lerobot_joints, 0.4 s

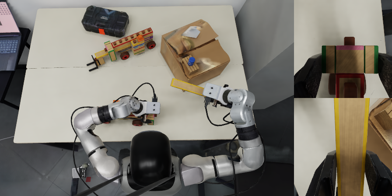R joints -47 -99 15 -5 35 30 76, 296 -240 237, 40 41 -82, 91 -30 29, 31. L joints -91 49 -66 -18 -56 59 -39, 245 -9 116, -5 -51 -86, -99 10 0, 63. Camera 14 3 1034, 32 0 -95, -2 -100 -1
{"right_j1.pos": -47.5, "right_j2.pos": -99.2, "right_j3.pos": 15.1, "right_j4.pos": -4.6, "right_j5.pos": 35.5, "right_j6.pos": 29.6, "right_j7.pos": 75.5, "right_grip.pos": 38, "left_j1.pos": -90.8, "left_j2.pos": 49.4, "left_j3.pos": -65.9, "left_j4.pos": -18.1, "left_j5.pos": -56.5, "left_j6.pos": 59.1, "left_j7.pos": -39.4, "left_grip.pos": 77}

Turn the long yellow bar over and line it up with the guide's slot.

{"right_j1.pos": -39.6, "right_j2.pos": -100.6, "right_j3.pos": 19.1, "right_j4.pos": -16.1, "right_j5.pos": 32.2, "right_j6.pos": 29.8, "right_j7.pos": 70.4, "right_grip.pos": 0, "left_j1.pos": -90.8, "left_j2.pos": 49.4, "left_j3.pos": -65.9, "left_j4.pos": -18.1, "left_j5.pos": -56.5, "left_j6.pos": 59.1, "left_j7.pos": -39.4, "left_grip.pos": 28}
